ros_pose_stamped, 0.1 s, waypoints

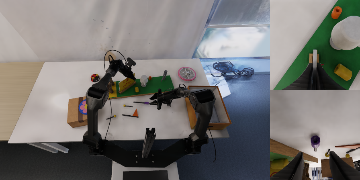R 305 -68 47, 9 73 -68, -99 13 1, 37. L 477 81 142, 31 -38 -87, -76 -65 1, 5. Camera -196 46 966, 55 1 -84, 0 -100 -1
right_pose: {position: {x: 0.3051, y: -0.0681, z: 0.0473}, orientation: {x: -0.602, y: 0.691, z: 0.267, w: 0.300}}
right_gripper: {position: 0.0369}
left_pose: {position: {x: 0.4771, y: 0.0809, z: 0.1423}, orientation: {x: 0.879, y: -0.406, z: 0.227, w: 0.110}}
left_gripper: {position: 0.0046}

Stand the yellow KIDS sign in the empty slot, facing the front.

right_pose: {position: {x: 0.3051, y: -0.0680, z: 0.0472}, orientation: {x: -0.602, y: 0.690, z: 0.267, w: 0.300}}
right_gripper: {position: 0.0379}
left_pose: {position: {x: 0.4758, y: 0.0827, z: 0.1421}, orientation: {x: 0.877, y: -0.402, z: 0.238, w: 0.112}}
left_gripper: {position: 0.0000}
